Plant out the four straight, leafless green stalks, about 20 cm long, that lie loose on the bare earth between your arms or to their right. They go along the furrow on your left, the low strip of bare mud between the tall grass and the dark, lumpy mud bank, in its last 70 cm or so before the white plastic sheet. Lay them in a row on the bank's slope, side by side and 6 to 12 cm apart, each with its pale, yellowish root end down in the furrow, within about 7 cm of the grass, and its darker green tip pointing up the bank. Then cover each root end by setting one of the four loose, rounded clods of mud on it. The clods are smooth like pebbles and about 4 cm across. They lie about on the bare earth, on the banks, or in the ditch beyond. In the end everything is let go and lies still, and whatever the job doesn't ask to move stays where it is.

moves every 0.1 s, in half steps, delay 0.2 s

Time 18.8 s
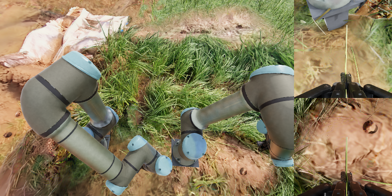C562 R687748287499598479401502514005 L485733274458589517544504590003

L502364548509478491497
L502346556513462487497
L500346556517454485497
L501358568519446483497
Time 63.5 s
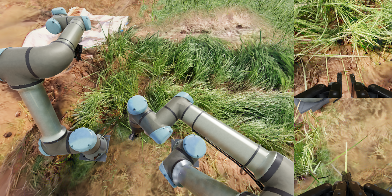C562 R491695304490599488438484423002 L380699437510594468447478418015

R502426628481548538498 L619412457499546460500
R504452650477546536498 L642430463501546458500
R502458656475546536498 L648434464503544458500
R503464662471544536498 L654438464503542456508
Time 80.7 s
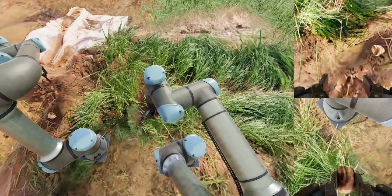C562 R510680319506600494434499425034 L329710390523596484447499415063

R415570414498482498490
R453606433500482498490
R476630444500480496490
R496654452498480496490
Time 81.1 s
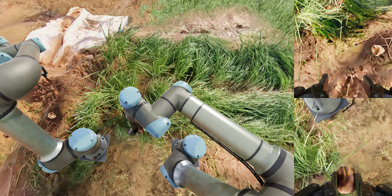C562 R492690303507600494444499417034 L329710390523596484447499415063

R498658454498480496490
R496660452498484498490
R492656448500486498490
R490638453500490498490
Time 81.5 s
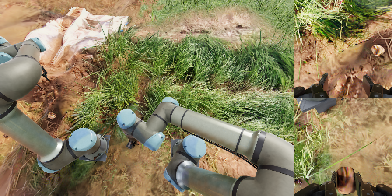C562 R489720293510599495455499411034 L329710390523596484447499415063

R493622456498492498490
R496580472
R499552482
R500518494
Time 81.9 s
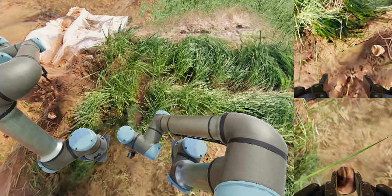C562 R487740286511599495460499409034 L329710390523596484447499415063

R502510496
hold
hold
R502506498 L500504494
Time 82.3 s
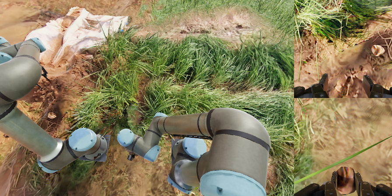C562 R487745285511599494460499408034 L329710390523596484447499415063

R502512498 L497508488
R502534500 L495520462
R502552500 L491532440
R502572500 L489548411
R502578500 L486556397
R502570500 L485560385
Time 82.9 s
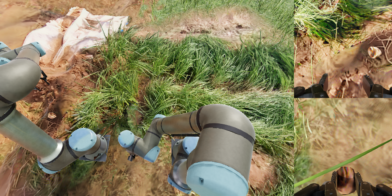C562 R487751285511599494460499408034 L328714383523596484447499415063

R502558500 L487560385
R502536500 L488552401
R502528500 L490546417
R502516500 L492528448
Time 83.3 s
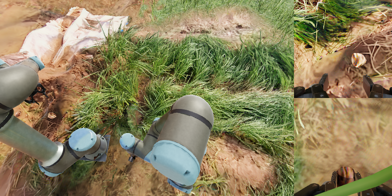C562 R487764285511599494460499408034 L326726361523596484447499415063

R502514500 L496518468
R502508500 L497504490
R502508500 L500502494
R502506500
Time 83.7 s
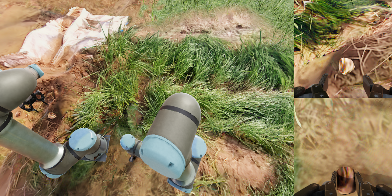C562 R487766285511599494460499408034 L325730354523596484447499415063

R502504500
R500502500500500500524
R500502500500500500524
R500502500500500500524
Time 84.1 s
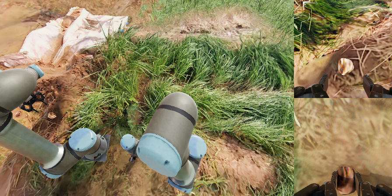C562 R487767285511599494460499408034 L325730354523596484447499415063

R500502500500500500519
R500500500500500500508
hold
hold
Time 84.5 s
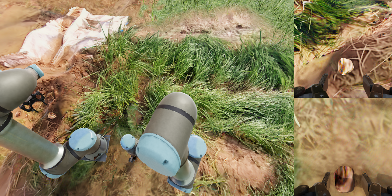C562 R487767285511599494460499408058 L325730354523596484447499415063

hold
R500498500 L500504498
R500496500 L502508498500502502500
R498478502 L508526493496506504500
R496464502 L515540491495510508500
R494432506 L519558488493512509500
R495412510 L521568486493512511500
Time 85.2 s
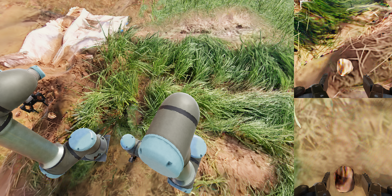C562 R487764285511599494460499408058 L326733353520596482444496417063

R499388518 L517568489492510507500
R506382522 L513562491494506504500
R510400521 L508546495
R512422519 L506536496
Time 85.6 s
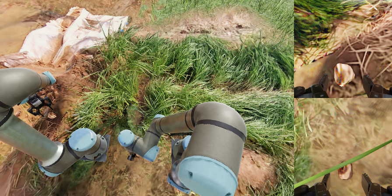C562 R488746287511599494460499408058 L329745351515596477440490421063

R507458513 L502524498
R503476508 L502520498
R500494502 L502512500
L502510500
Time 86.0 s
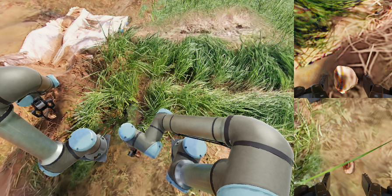C562 R489736289511599494460499408058 L330750350514596477439490421063

L500508500
L500510500
L502508500
L502506500
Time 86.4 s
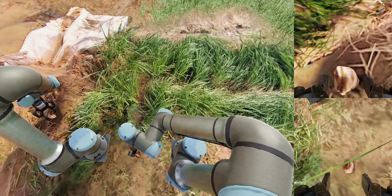C562 R489736289511599494460499408058 L330751350514596477439490421063

L502504500500500500460
L500504500500500500460
L500504500500500500460
L500502500500500500460
